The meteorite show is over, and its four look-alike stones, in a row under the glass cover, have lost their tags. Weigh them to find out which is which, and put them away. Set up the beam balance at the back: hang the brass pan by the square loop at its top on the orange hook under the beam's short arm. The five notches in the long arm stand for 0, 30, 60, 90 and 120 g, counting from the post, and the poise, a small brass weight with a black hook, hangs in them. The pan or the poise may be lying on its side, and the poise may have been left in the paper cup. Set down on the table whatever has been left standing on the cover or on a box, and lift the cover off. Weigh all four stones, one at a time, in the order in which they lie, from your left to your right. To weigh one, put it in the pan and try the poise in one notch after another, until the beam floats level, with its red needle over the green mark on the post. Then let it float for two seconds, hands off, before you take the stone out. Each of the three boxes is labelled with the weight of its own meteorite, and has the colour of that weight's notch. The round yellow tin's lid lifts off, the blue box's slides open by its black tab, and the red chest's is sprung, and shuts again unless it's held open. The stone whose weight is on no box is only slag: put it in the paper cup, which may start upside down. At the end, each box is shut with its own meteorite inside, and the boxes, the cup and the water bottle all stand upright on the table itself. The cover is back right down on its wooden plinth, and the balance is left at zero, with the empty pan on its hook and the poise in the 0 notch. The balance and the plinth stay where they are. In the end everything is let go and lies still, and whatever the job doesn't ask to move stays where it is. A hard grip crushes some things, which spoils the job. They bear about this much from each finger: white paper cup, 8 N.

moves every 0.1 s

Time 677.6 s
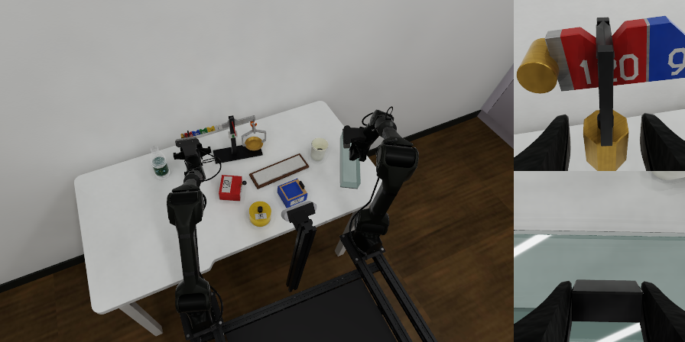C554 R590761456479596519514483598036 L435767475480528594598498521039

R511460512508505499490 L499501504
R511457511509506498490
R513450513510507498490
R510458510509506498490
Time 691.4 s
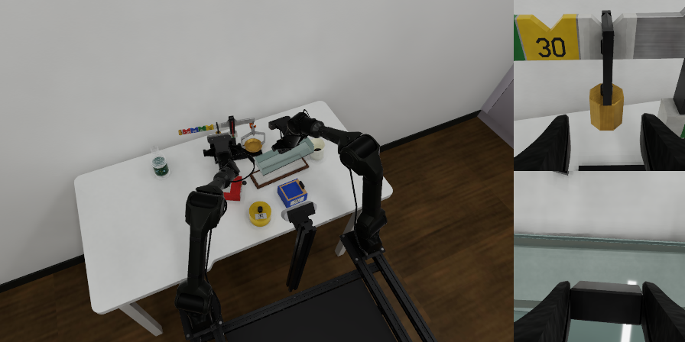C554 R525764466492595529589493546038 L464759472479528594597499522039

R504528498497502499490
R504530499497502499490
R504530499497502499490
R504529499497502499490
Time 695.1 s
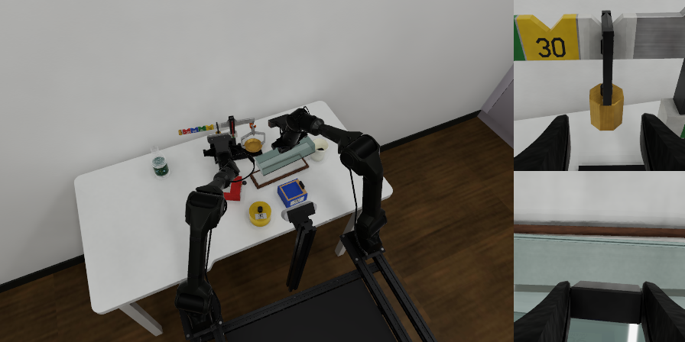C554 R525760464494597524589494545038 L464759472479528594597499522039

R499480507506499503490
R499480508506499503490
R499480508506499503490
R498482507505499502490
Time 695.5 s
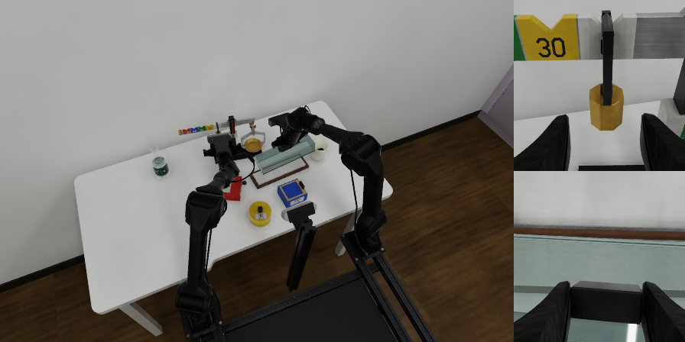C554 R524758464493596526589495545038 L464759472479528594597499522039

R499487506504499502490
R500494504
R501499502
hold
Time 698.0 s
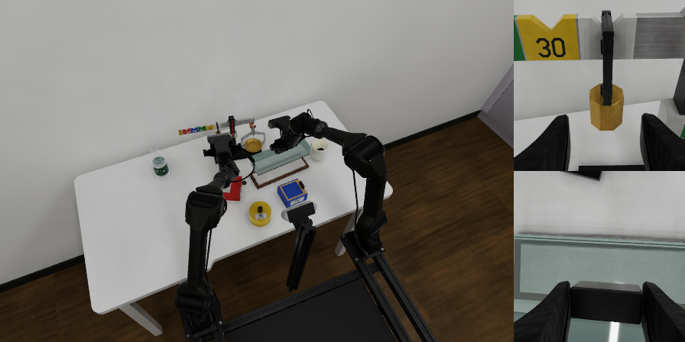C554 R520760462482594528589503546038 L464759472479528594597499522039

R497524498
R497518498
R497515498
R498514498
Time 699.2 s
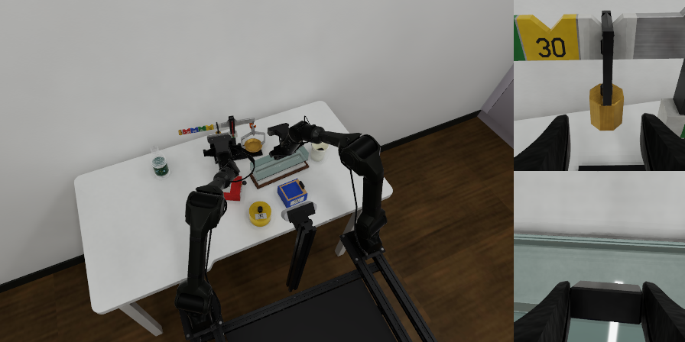C554 R520770462482594529588503547038 L464759472479528594597499522039

R499506498
R499506498
R499505498
R500504498
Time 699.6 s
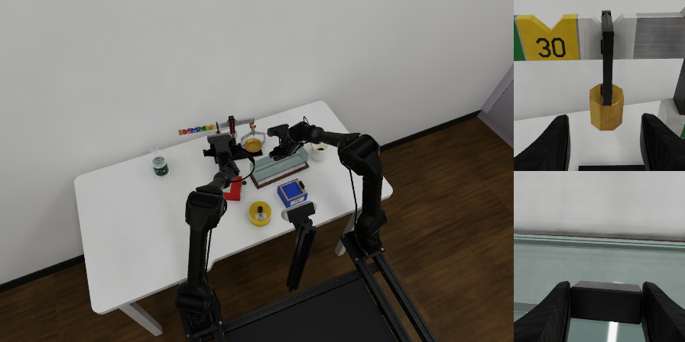C554 R520771462482594528589504546038 L464759472479528594597499522039

R500502499
hold
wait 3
R501503501
R502506501
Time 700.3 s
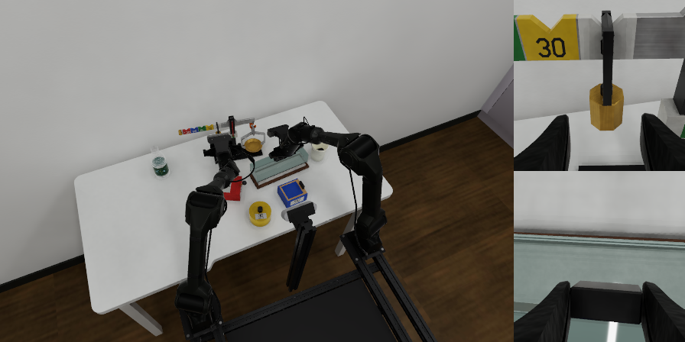C554 R520771462482594527589504546038 L464759472479528594597499522039

R503507500
R503508500
R502509500
R501506501
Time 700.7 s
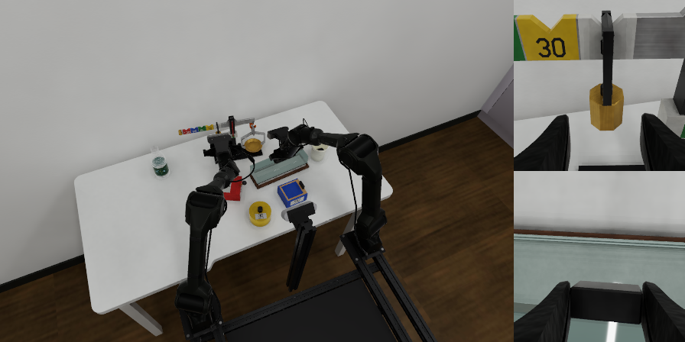C554 R520774461481594527588504547038 L464759472479528594597499522039

R501507501
R501507501
R501506501
R501504501
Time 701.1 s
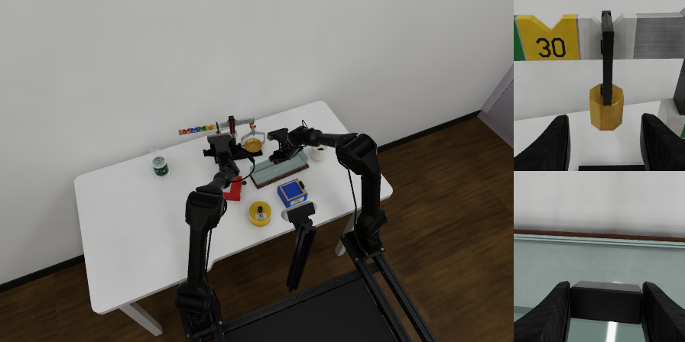C554 R520776461481594527588504547038 L464759472479528594597499522039

R502502500
hold
hold
hold
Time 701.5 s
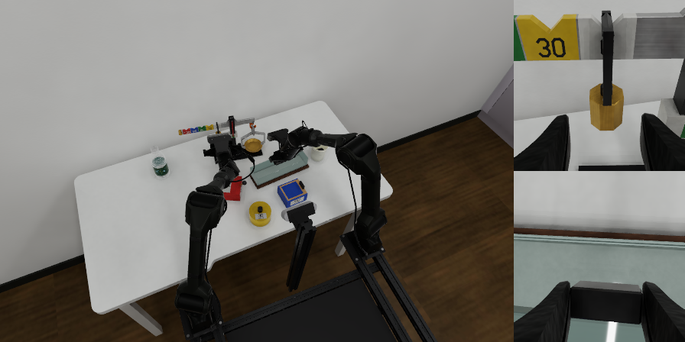C554 R520776461482595527588504547038 L464759472479528594597499522039

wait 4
R500499501
R501499502
R501499502
hold
R500500501
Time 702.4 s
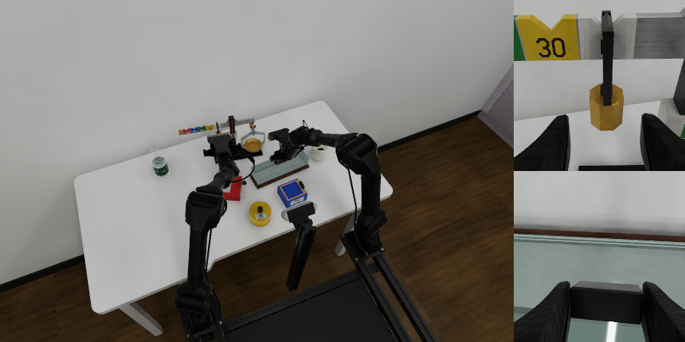C554 R521776462482595527588504547038 L464759472479528594597499522039

R499502501
R499503501
R499504501
R500505500
R500506500
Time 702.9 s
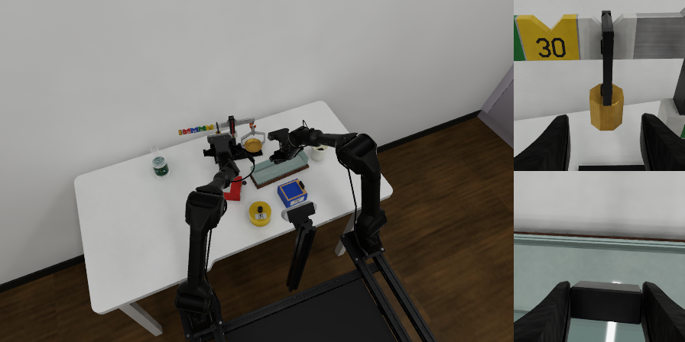C554 R520777462481594528588504547038 L464759472479528594597499522039

R501507499
R501508499
R501506499
R501505499
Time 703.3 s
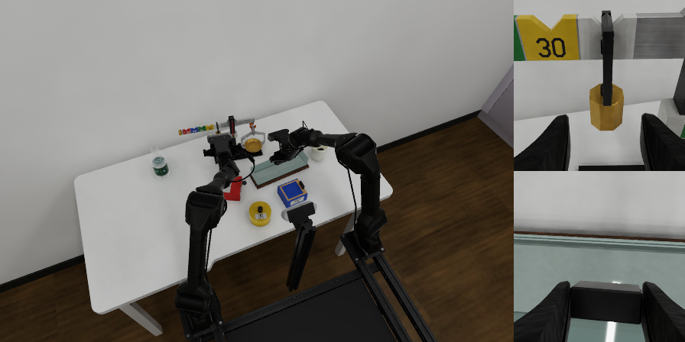C554 R520778462481594528588504547038 L464759472479528594597499522039

R501504499
R501504499
R501504499
R501503500
R500502500
R500502500
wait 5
R500503499
R501504499
R500503499
R500503499
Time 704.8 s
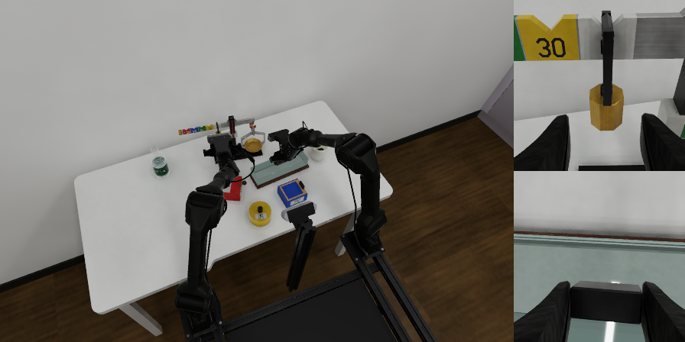C554 R520778462481594528588504547038 L464759472479528594597499522039

R500503499499499499520
R501503499500499499520
R500503499500500499514
R502504498
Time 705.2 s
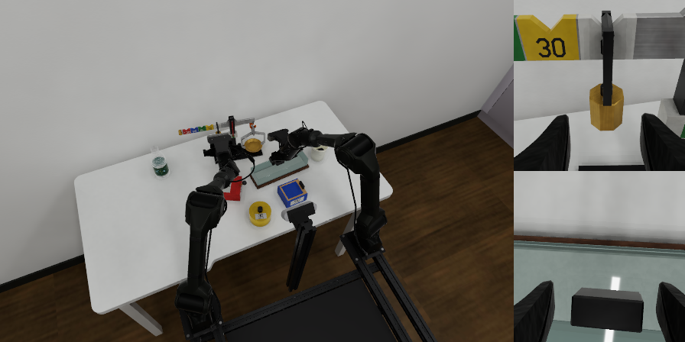C554 R520778463480594528588504547056 L464759472479528594597499522039

R503504497
R503503497
R503503497
R506492495
R509481492
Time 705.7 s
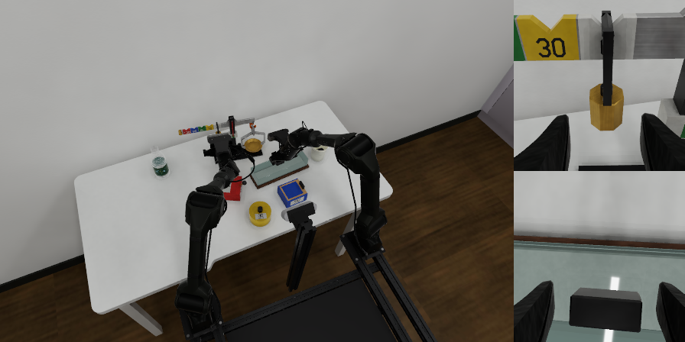C554 R520778462481594528588504547056 L464759472479528594597499522039

R511470489
R510458490
R508456492
R507459493
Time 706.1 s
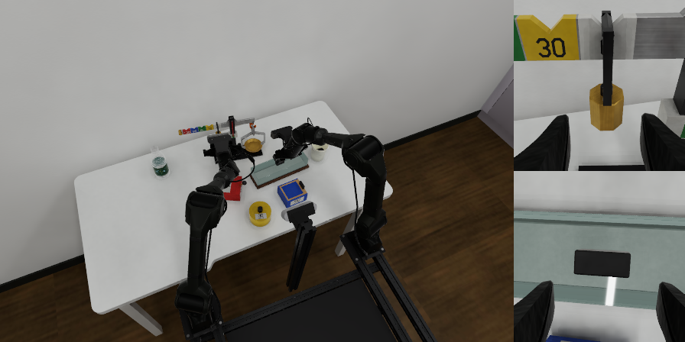C554 R524769458483595526588503547056 L464759472479528594597499522039

R504470497
R501479500
R499485502
R499487503
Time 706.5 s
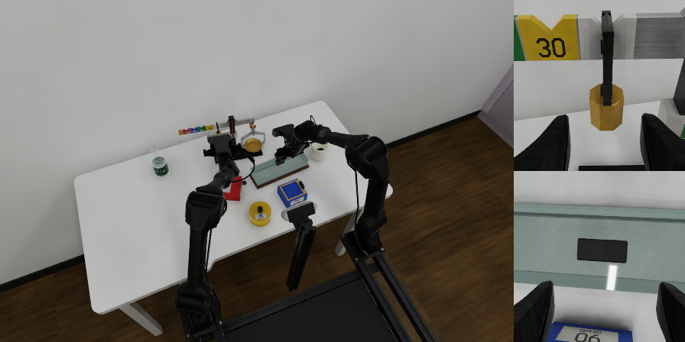C554 R525766457483595525588503547056 L464759472479528594597499522039

R499487503
R499489503
R499493502
R499497500
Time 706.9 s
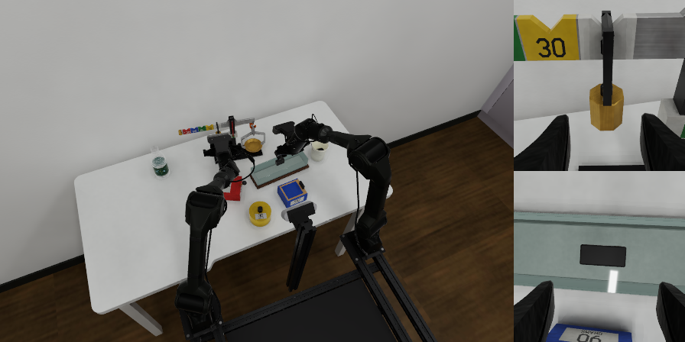C554 R525763458482594527588503547056 L464759472479528594597499522039

hold
hold
hold
hold
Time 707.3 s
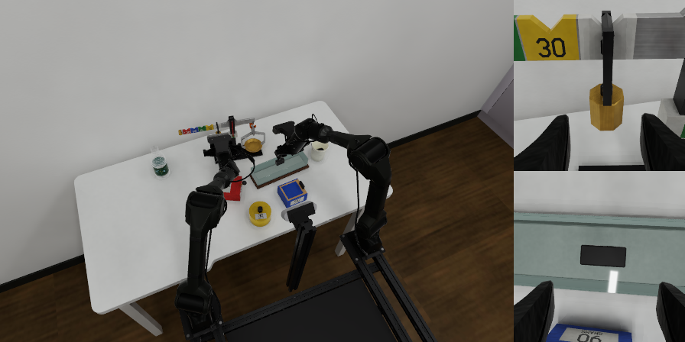C554 R525763458482594527588503547056 L464759472479528594597499522039

hold
hold
hold
hold
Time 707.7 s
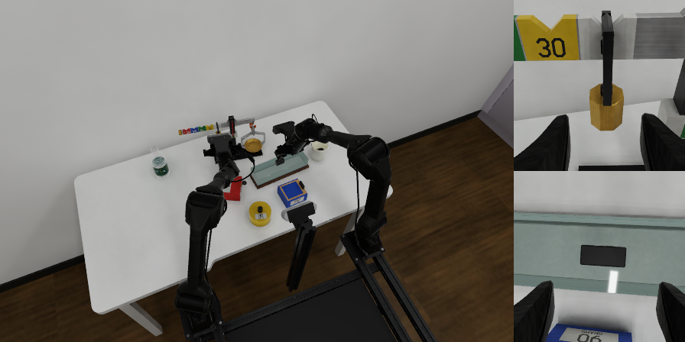C554 R525763458482594527588503547056 L464759472479528594597499522039

hold
hold
hold
hold
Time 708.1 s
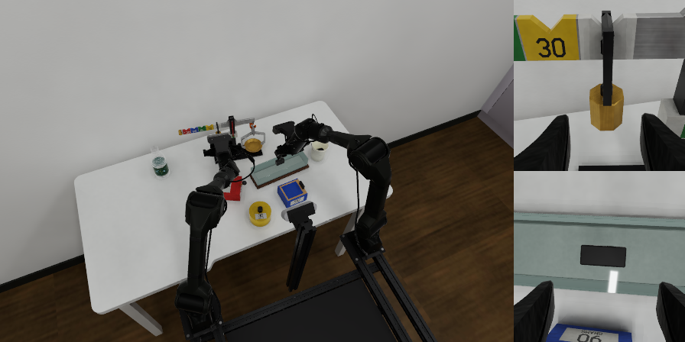C554 R525763458482594527588503547056 L464759472479528594597499522039

done
